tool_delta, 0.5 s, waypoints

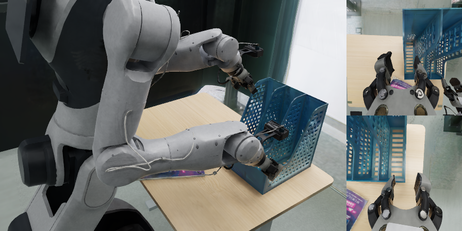R 310 648 733, 59 71 39, 55 0 -83, 54. L 278 501 1013, 54 77 35, 56 0 -83, 54. Camera 762, 0 52 85, 100 0 0

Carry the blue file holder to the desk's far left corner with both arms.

R499498528500500500501 L498501522501500500499
